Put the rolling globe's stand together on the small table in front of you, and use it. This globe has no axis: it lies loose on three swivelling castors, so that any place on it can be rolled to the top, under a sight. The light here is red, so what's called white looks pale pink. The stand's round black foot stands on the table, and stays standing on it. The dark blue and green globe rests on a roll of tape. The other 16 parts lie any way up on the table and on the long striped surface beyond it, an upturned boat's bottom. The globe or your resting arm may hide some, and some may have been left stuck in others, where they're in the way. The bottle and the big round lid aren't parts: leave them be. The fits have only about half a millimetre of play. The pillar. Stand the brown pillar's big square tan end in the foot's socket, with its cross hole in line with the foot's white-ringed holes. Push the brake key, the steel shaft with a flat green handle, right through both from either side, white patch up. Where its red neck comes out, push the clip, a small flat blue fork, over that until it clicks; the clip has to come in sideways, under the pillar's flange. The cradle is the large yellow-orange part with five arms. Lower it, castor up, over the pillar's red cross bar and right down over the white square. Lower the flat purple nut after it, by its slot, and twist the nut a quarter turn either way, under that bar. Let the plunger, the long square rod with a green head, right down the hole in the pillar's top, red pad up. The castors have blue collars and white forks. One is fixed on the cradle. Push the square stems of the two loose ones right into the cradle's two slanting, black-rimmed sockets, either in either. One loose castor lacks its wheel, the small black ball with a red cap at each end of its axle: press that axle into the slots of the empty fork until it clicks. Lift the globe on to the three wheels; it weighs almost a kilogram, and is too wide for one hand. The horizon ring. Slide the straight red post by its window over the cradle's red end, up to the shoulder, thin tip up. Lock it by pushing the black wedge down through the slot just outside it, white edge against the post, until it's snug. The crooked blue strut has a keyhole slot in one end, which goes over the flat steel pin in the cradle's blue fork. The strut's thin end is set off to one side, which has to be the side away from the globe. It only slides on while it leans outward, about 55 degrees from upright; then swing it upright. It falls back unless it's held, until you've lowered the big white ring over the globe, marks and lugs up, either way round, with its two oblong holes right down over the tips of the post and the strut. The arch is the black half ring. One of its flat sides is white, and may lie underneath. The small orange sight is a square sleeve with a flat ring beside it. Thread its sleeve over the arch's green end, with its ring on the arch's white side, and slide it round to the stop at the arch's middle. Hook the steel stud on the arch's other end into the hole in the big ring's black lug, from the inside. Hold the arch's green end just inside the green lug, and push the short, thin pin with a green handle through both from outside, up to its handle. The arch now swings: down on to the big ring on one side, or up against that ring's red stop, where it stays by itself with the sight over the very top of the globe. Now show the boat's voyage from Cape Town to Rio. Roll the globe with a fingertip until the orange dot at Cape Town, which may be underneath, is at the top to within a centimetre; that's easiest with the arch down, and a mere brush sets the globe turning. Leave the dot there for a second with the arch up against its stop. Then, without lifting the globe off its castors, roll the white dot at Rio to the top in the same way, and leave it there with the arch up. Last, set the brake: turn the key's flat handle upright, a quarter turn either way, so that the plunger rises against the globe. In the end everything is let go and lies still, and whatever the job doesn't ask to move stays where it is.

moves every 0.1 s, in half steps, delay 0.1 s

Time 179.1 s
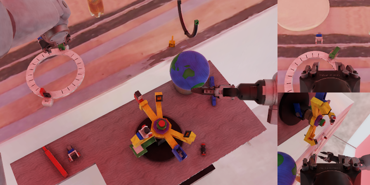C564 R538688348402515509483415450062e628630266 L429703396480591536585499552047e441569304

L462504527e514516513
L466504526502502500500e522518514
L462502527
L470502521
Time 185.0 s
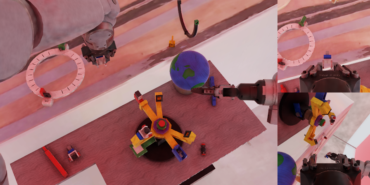C564 R538688348402515509483415450062e628630266 L474688369492597522596501527027e454552290

L602526424489512496490
L602530424488514498490
L598530425490512498490e508520520
L598528427492512498490e499528528
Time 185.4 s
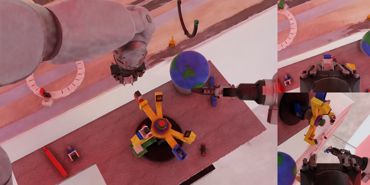C564 R538688348402515509483415450062e628630266 L492692356496599516598501520027e456553291

L591526432491512496490
L586524437490512498490
L564524455494508499490e506532530
L552520475496506499490e491540537
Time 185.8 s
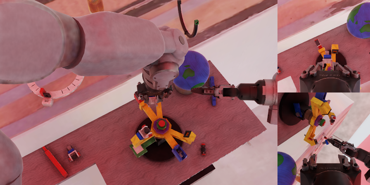C564 R538688348402515509483415450062e628630266 L510697342499599510599500512027e459558295

L527522499
L517522518
L503512517e488524520
L500502508e483516513
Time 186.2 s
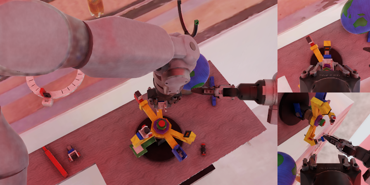C564 R538688348402515509483415450062e628630266 L517702340499600508600500509027e459565301

L501498504
L501498504
hold
L499498504
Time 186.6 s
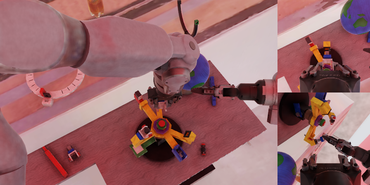C564 R538688348402515509483415450062e628630266 L518703340499600508600500509027e457567303

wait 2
L497500506
L497502507502500498490
L497504507e478512510
L495506503e477516512
L498506498
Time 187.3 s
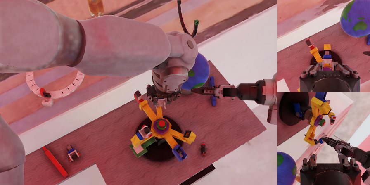C564 R538688348402515509483415450062e628630266 L517702343500600510600499509027e455568304

L500502502
L499502504
L499504504
L498506508e492514509
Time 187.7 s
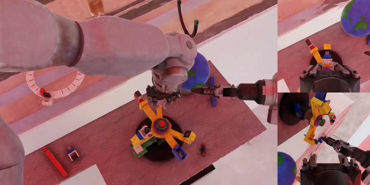C564 R538688348402515509483415450062e628630266 L517703342500600509600499509027e454570305

L500508510e492516511
L500508512
L500508512
L498510512
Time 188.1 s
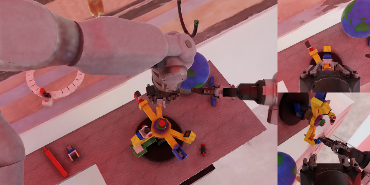C564 R538688348402515509483415450062e628630266 L517705344500600509600499509027e453572306

L497510514
L498506508
L499502504
hold
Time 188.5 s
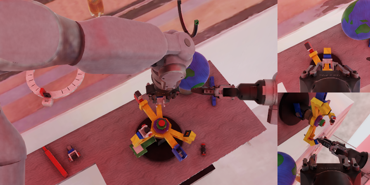C564 R538688348402515509483415450062e628630266 L517706346500600509600499509027e453574307

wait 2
L500500502500500500515
L500500502500500500515
L500500502500500500513
L500500498500500500505
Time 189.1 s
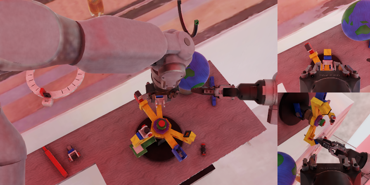C564 R538688348402515509483415450062e628630266 L517706347500600509600499509039e453574307

hold
L501502496
L501502496
L501500494
L501500494
L501500494
L501500494
L501500494
L501500494
L501500496
hold
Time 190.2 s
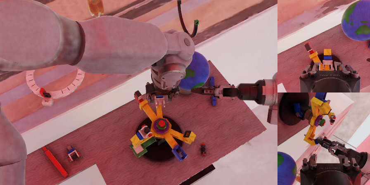C564 R538688348402515509483415450062e628630265 L517707346500600509600499509041e453573307

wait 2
R516496499502512511495 L498472498
R533492498502522523495 L499444496
R558496493499534535500 L487440493498498498500
R565490492500542543500 L472452486498496498500
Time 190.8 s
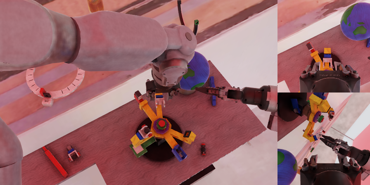C564 R541687349402507517485415450059e630632261 L517701346500600509600499510041e452570305

R572494487499546547500 L441472476496490499500
R572492486499548547500 L420486470494484499500
R572492487499548547500e513560421 L393496465490480498489
R572490487501546549500e506562428 L382496459490478498489
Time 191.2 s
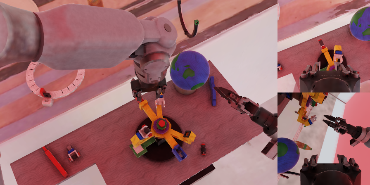C564 R555684349415476548497413451058e636641247 L507694342501600507599498517041e441565301

R565492488499542545500 L378508456490476498492e419476456
R557496489499538538500 L379522452490476498500e429480456
R542492492501528529500 L381542454490478498500
R530496494500520520500 L386558457490480498500
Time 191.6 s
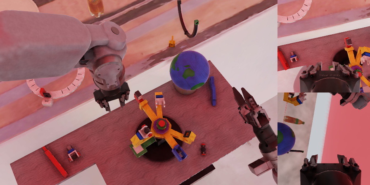C564 R570681347448452571510414450058e636652235 L481696334503600501594497535031e423561293

R515496499500512510500e494526476 L398574458490480498500
Re496522479 L405582463493480497500e470518496
L408588462493482497500e487516506
L403588463492484500500
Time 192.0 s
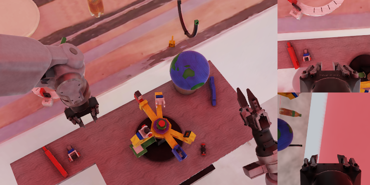C564 R573681347457449574512415449058e635656232 L461710327506600497588497547031e411566291

L417582466492484498500
L426574473492484498500
L442554485496488499500e518512522
Re496512487 L455542489498492500500e538498524
